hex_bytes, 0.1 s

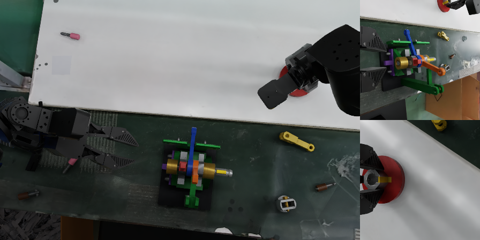R 302 863 274, 21 97 14, -55 0 83, 34. L -109 759 74, 70 70 -14, -20 0 -98, 28. Camera 893, 0 98 19, 100 0 0

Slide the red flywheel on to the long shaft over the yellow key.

7FE7FE7EB800800800FFF800800800800800800BAF
